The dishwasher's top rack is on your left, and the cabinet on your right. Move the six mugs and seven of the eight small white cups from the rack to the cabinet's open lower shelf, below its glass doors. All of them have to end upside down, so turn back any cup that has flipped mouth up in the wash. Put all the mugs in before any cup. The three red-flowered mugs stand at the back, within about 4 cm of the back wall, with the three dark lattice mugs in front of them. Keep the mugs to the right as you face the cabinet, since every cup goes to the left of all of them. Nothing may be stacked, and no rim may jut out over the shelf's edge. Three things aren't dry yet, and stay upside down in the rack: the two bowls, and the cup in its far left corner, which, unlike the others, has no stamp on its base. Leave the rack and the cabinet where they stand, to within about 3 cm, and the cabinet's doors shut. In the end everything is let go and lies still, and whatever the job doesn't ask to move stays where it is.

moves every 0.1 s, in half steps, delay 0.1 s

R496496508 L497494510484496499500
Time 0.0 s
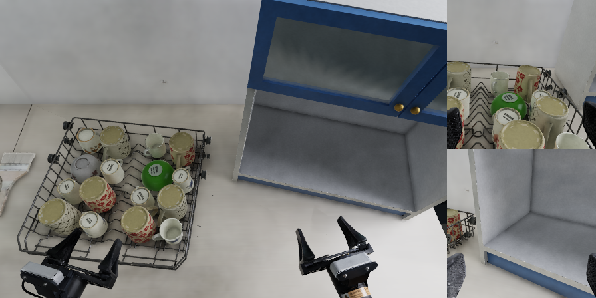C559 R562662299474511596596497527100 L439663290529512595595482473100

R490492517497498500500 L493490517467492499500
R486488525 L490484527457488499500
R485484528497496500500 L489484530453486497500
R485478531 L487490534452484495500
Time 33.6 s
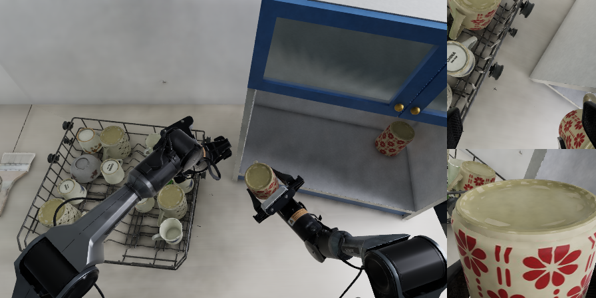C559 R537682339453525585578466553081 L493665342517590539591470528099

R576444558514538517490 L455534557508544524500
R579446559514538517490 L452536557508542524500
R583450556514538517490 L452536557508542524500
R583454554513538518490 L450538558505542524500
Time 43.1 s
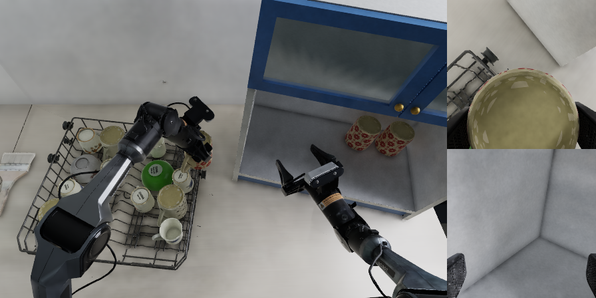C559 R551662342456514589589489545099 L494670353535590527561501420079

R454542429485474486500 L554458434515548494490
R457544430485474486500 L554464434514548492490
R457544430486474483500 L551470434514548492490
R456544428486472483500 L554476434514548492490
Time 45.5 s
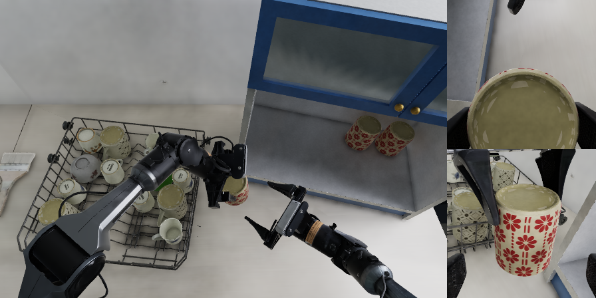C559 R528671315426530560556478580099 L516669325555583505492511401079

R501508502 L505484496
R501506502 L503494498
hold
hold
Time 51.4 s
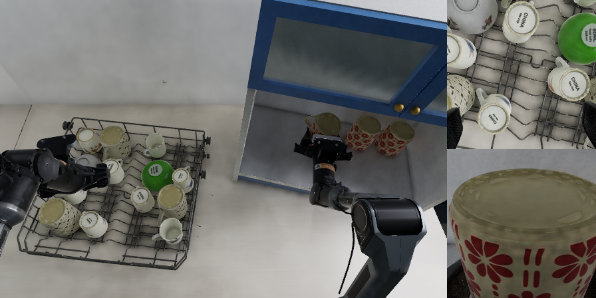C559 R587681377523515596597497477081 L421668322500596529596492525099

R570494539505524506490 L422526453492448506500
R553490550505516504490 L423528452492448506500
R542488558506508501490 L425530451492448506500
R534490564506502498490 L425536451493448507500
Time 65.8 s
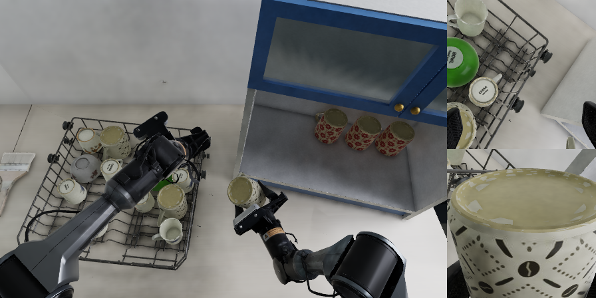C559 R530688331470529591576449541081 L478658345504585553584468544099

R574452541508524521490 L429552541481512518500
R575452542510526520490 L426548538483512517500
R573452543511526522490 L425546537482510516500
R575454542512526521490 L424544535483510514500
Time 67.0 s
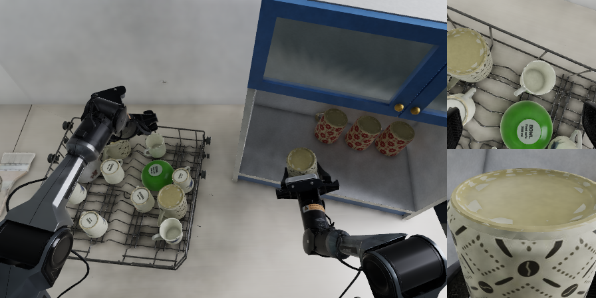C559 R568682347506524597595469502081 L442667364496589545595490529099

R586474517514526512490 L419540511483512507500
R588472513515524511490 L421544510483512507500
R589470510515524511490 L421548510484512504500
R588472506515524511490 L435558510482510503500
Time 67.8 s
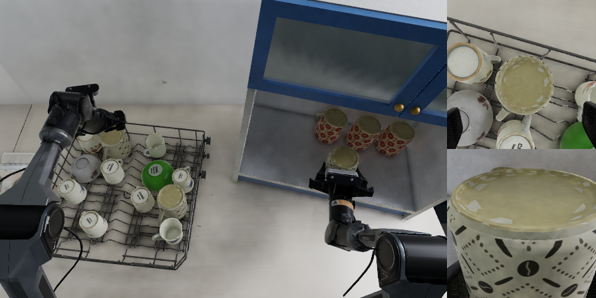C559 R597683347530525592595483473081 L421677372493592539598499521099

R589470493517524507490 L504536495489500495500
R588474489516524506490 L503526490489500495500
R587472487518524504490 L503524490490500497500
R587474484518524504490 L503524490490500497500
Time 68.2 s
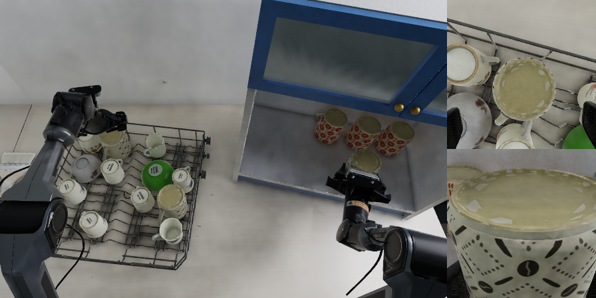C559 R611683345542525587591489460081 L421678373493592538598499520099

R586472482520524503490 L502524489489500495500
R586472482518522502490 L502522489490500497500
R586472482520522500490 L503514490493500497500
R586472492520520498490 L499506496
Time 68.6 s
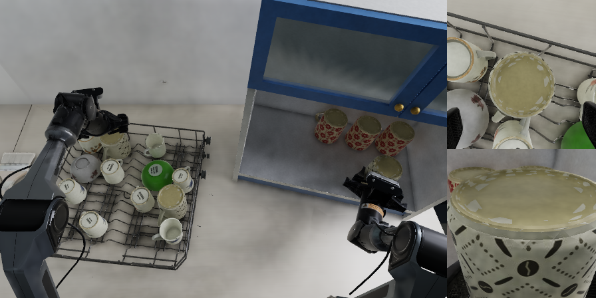C559 R627685340553524581584496446081 L422681372495594535598498520099

R587474501524518495490
R577474528521512492490
R568474550519506492490
R558476564515502489490
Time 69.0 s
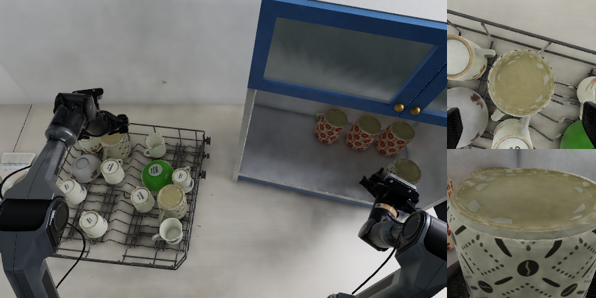C559 R638686343559520578580499440081 L422681371495594534598498520099

R550480563511500492490
R534482544510500493490
R518496522505500496490
R506506505502500499490
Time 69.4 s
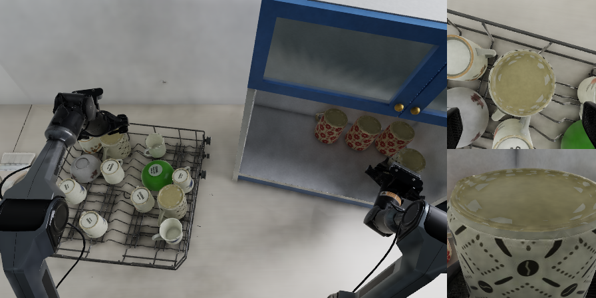C559 R644688351559519579580499440081 L422681371495594534598498520099

R503508500500500500490
R503506500500502500490
R503498500
R503490500505502496490
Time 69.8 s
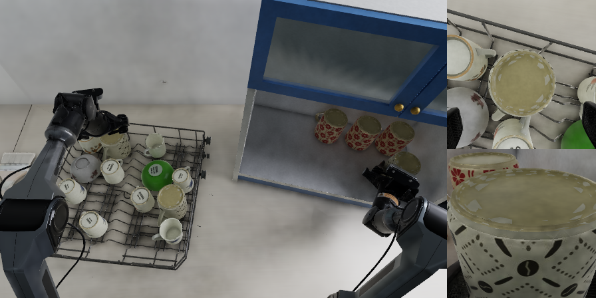C559 R643694351558525578581499441081 L422681371495594534598498520099

R506486501505502496490
R504486499505502496490
R504492499
R504498499503502498490
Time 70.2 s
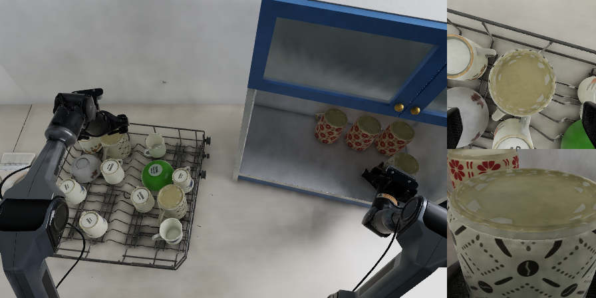C559 R643695351558525578580499441081 L422681371495594534598498520099

R502500499
hold
hold
hold
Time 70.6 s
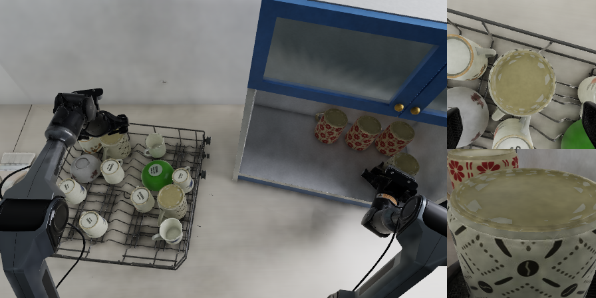C559 R644695351558524578580499441081 L422681371495594534598498520099

R503498498
hold
hold
hold
R502498499500500500515 L501522512496500501500
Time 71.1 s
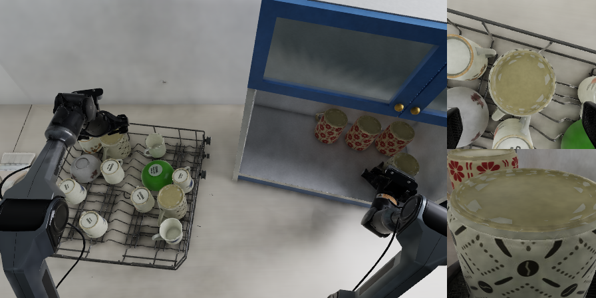C559 R644695351558523578580499440081 L422681371495594534598498520099

R502498499500500500515 L501544522490500500500
R500498497498500501511 L500562527490500500500
L500566527490500500500
R487494485 L500558524
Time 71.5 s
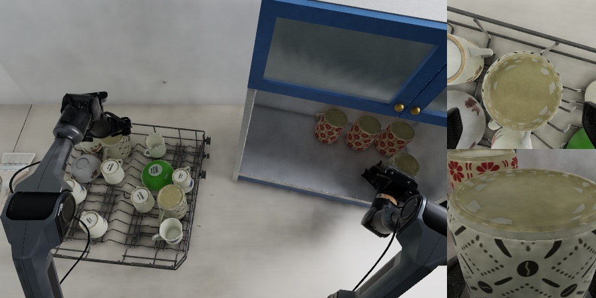C559 R644695351558523578580499440094 L422691374495596528598499520099

R475490469 L498550524
R461486449 L500530520
R453482438 L498514521507500500500
R437486444498494504500 L498500518507500500500
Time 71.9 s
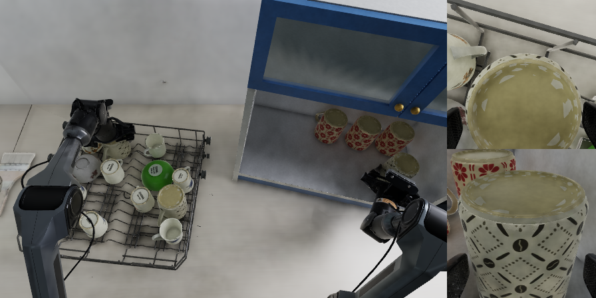C559 R640693344559524577580499440094 L421700375495597525598500520099

R427492454497488507500 L500492517507500500500
R415500478497480510505 L499492513507500500500
R408502495497474512505 L501490512507500500500
R402496514498466511500 L501490512507500500500
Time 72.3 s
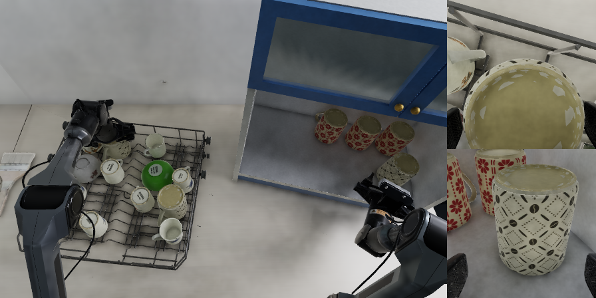C559 R628691338552527581584502445099 L421700376495596526598500520099

R403494523500464510500 L500492510
R404492527500462507500 L500492507504500499465
R404490527500462507500 L501494504503500500465
R404486525501462504500 L500496503502500499478
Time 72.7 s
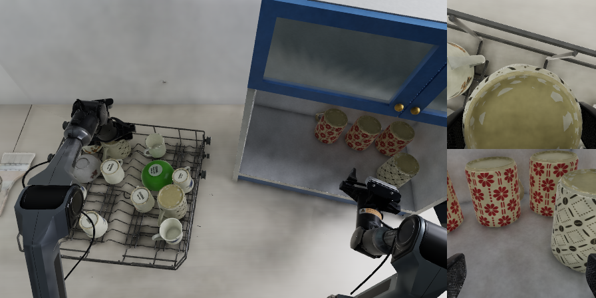C559 R615688343535526590592505462099 L421700377495596527598499520080

R404486525501462504500 L500496503502500499485
R404484520500462503500 L500466507506500501485
R404484517500462503500 L501438509508500501485
R409484514501464502500 L500412510513500501490
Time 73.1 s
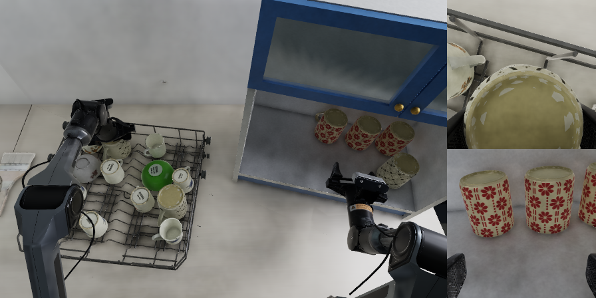C559 R600683347517524596598507481099 L421699377495596527598499521080

R415484512500466500500 L501388512517500500490
R431488507500472500500 L501392512520500500490
R429486507500470500500 L501392504520502500490
R419482507502468499500 L500394497520502500490
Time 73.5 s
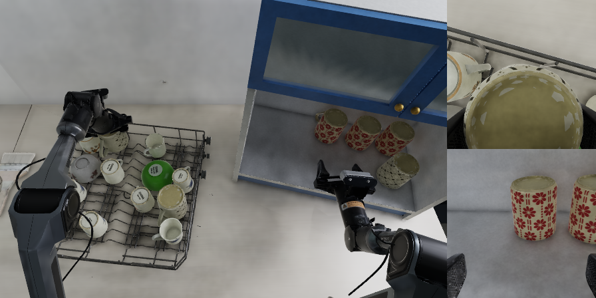C559 R588680349499522598600507499099 L421684379495593535598497520080

R407476505500464497500 L517402490518510502490
R405476502501462494500 L534408485517518503490
R406478496501460494500 L557428484512530503490
R405480492501460494500 L577446484511538505490
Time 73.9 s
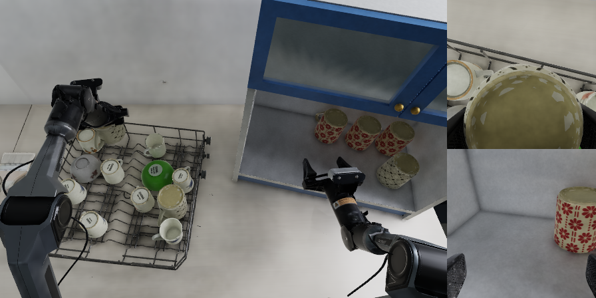C559 R575676350483520596598505517099 L424674376497591541599497514080

R406480486500460493500 L593458482508544504490
R407480483501462492500 L595464481508546504490
R409482477500462490500 L593464482511546505490
R410484474500462490500 L589462480511546505490
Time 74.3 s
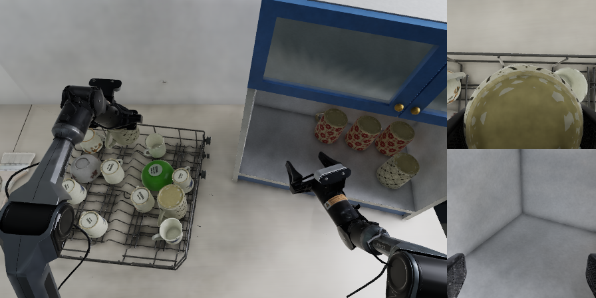C559 R560672347463519591593502537099 L438672372505591540599499489080

R413484469501462487500 L588462479512546503490
R413486464501462487500 L587462477512548503490
R415488460501462484500 L587464474512548503490
R418490458501462484500 L587464474512546503490
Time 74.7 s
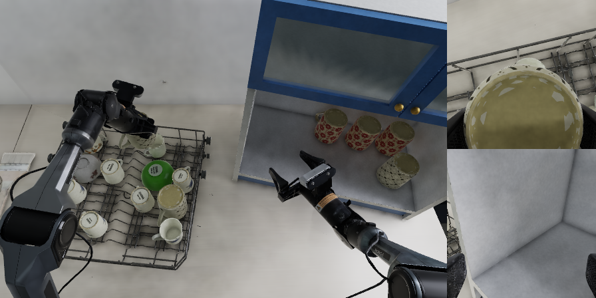C559 R546669342446520582583495556099 L451669367514591539593501464080

R422492453502460482500 L587464470514546502490
R424494449502460482500 L587464467514546502490
R426494445502462479500 L585464464516546501490
R428496441504462478500 L584464462516546501490
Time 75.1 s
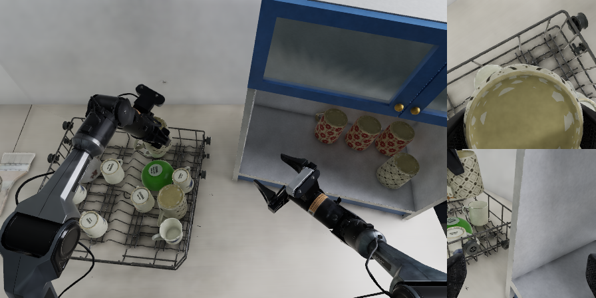C559 R533667334431523568567487573099 L464668361522590537581505442080

R432498440507462475500 L582464460516546501490
R436500438509462474500 L581464459514546499490
R440500447509466474500 L581464454516546498490
R443502455508468477500 L578466451516546498490
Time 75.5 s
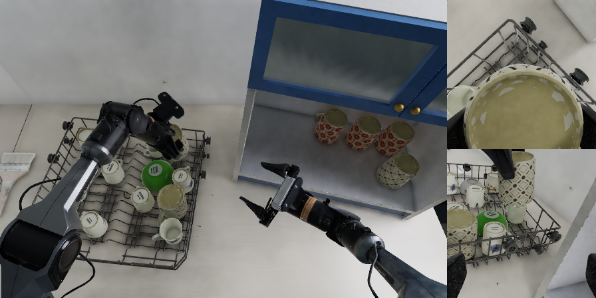C559 R522665324420529553547476585099 L476666353530589534563508423080

R453504482506480484500 L576470448516546498490
R464506504504490492500 L575474446514546499490
R479508512 L572476443514546499490
R494510512 L570478440514546499490
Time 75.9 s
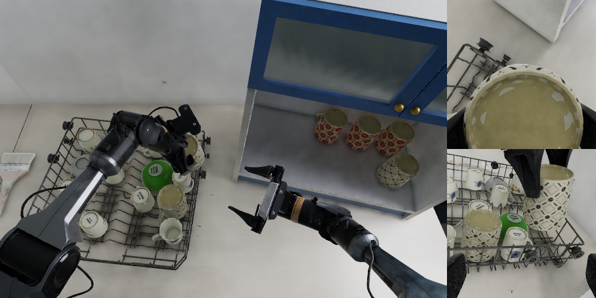C559 R515665321417531546538471588099 L488665342537588528539513409080

R499508508 L550478459510532497490
R502508506 L545478463510530497490
R502508506 L541478465509528496490
R502508506 L539478462509528496490
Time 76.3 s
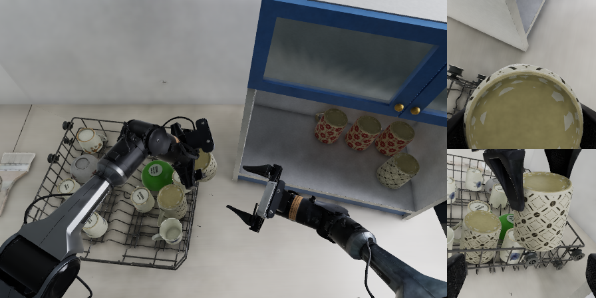C559 R514665322417531546538471588099 L493665337541588524524515404080

R501508504 L532478472509520496490
R500504503 L530478473509516496490
L525478477508514494490
L525478480508514494490
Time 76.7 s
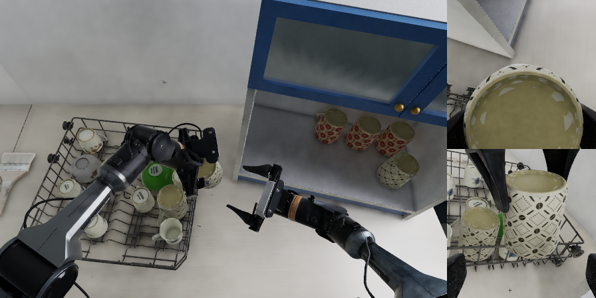C559 R515666322418533546538471588099 L496665332543588521514517402080

L524480482508514494490
L523480484506512495490
L523478484506512495490
L523478484506510495490
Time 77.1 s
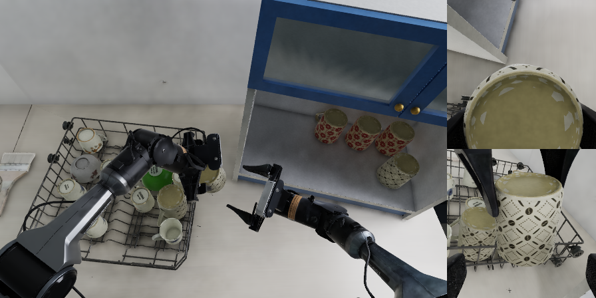C559 R515666322418533546538471588099 L498665329544588519507518402080

L522478482506510495490
L518480487506508495490
L514480492505504494490
L510480497504502495490
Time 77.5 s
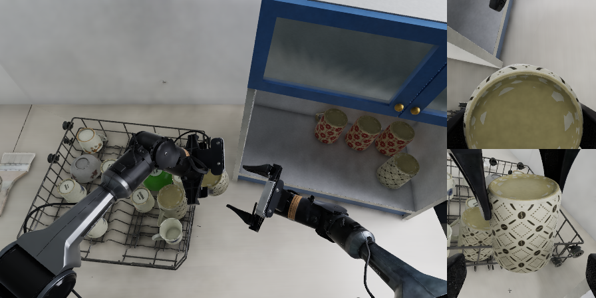C559 R515666322418533546538471588099 L500665327545588518503519402080

L510480500504502495490
L510478500504500495490
L510478500505500494490
L510480500504500495490
L508482501504500495490
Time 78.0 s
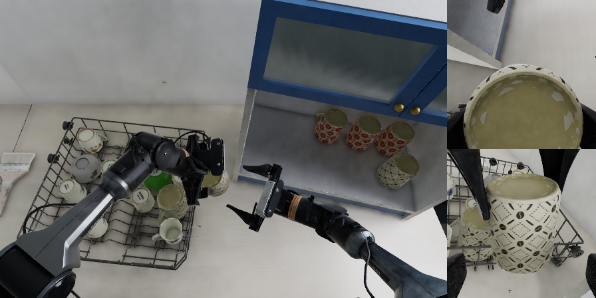C559 R515666322418533546538471588099 L500664327546587519503520402080

L507490503
L503496500
hold
hold
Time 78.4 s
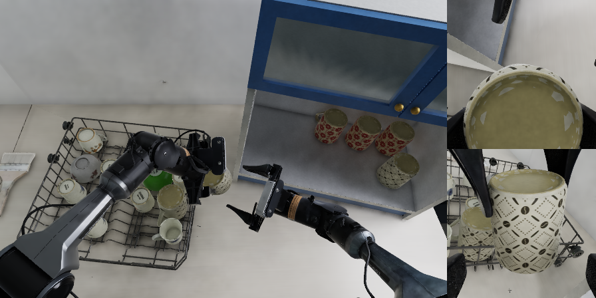C559 R515666322418533546538471588099 L501662327547586520503521402080

hold
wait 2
R481506514503500500500
R461510528504500499500
R445516537506500498500
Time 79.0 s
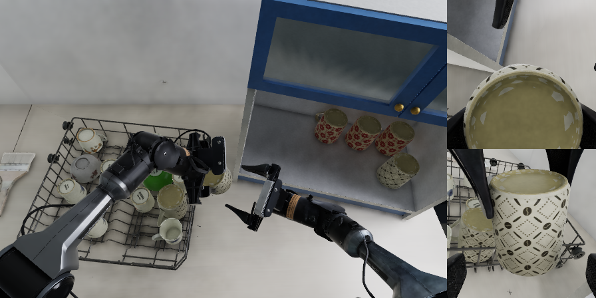C559 R512667324417532546537470588099 L501662327547586520503521402080

R442520539
R447520536
R450518533
R465512523
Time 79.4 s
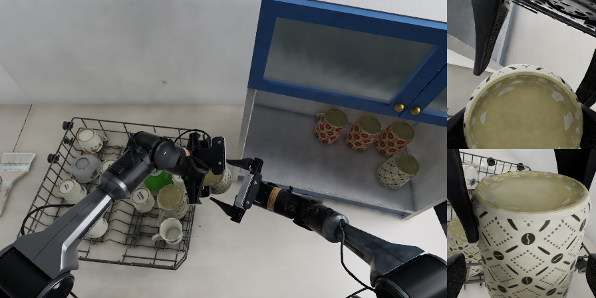C559 R502670330418532546537469588099 L501662327547586520503521402080

R477506516
R489502508
R495502504
hold
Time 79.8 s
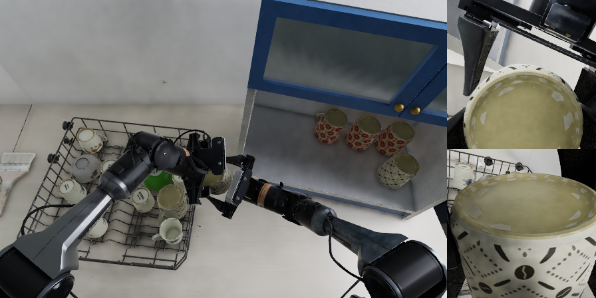C559 R499671332418532547537469587099 L501662327547586520503521402080

hold
hold
R500500500
R498500501501500502465
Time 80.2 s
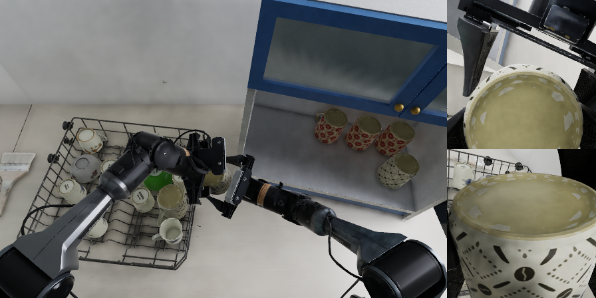C559 R499671332418532547537468587099 L501662327547586520503521402080

R498500501501500502465
R498500501501498502478
R500498500501498502484
R500498500501500502484 L499498498498500501521
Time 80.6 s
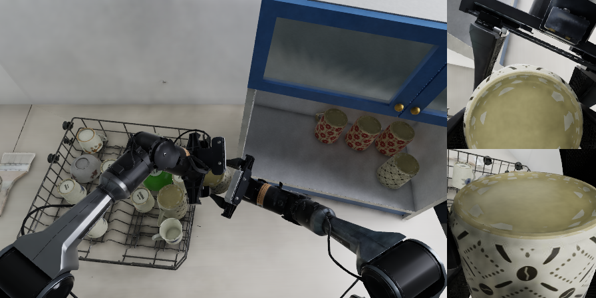C559 R499672332418532547537468587081 L501662327547586520503521402080

R499498498501498502484 L499496498500502500521
R502488499507496510490 L491486494498502501515
R506470501514494519490 L479488488496502505500
R527484500507504520490 L457500489490492507500
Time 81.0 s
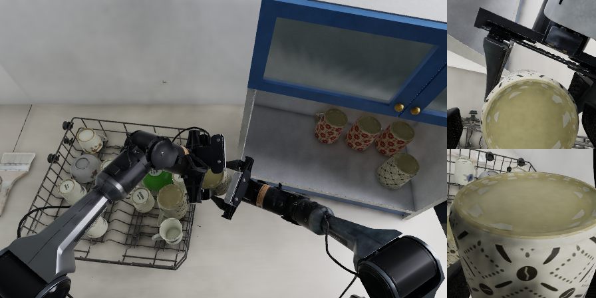C559 R499674332417531546536468588081 L502658327549584522504524403099

R547504503498514518490 L440514489484484509500
R564520500489526513490 L425536495480472510500
R572524500484532512490 L416558496475466510500
R575520498484536512490 L415570495475464510500
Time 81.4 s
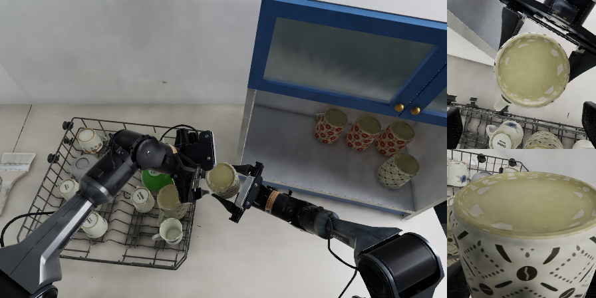C559 R508680331421531553547475585081 L493657325547585523514518403099

R576512497487536512490 L416572496477462509500
R578506498488538514490 L419568494480462510500
R579502500491540514490 L420566491481462508500
R580486512497544517490 L420566488481462508500
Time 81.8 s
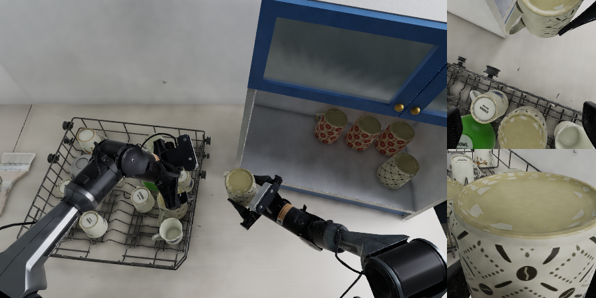C559 R521686329433537564565487575081 L482664324541588523533510406099

R579472524503546518490 L421566486481462508500
R575454542511546519490 L423568482481464508500
R573442553517544520490 L424568481481464508500
R569436559520542520490 L441570486485472506500
